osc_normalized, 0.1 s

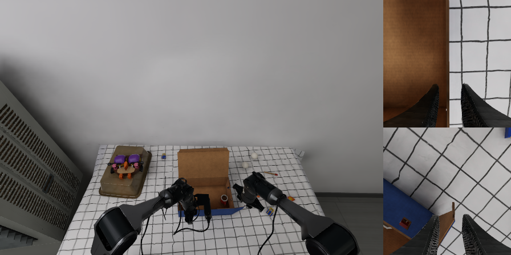R 245 -194 116, 5 -7 -100, -73 -69 1, 22. L 215 46 88, 0 -16 -99, -100 -5 0, 21. Camera -67 48 936, 69 1 -73, 1 -100 0

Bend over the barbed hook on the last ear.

[0.000, 0.000, 0.000, 0.000, 0.000, 0.000, 0.56, 0.004, 0.001, 0.004, -0.003, 0.002, 0.000, 1.00]
